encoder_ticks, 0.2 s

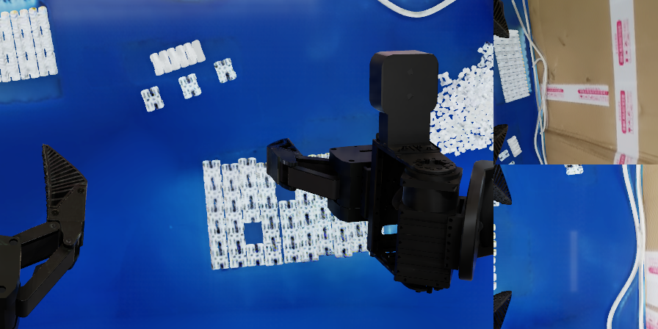R joints -2 -32 58 -101 -70 16 -59, 266 -103 -9, 42 -2 -91, -5 -100 0, 95. L joints 58 9 5 -144 5 27 -5, 274 226 200, 81 -13 -58, -16 -99 -1, 95. Camera 158 180 847, 10 -22 -97, -14 -97 21
2023,1684,2710,904,1250,2232,1376,95,2708,2150,2108,405,2109,2351,1992,95

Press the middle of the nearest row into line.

2023,1683,2709,905,1249,2232,1377,95,2708,2150,2108,405,2109,2351,1992,95
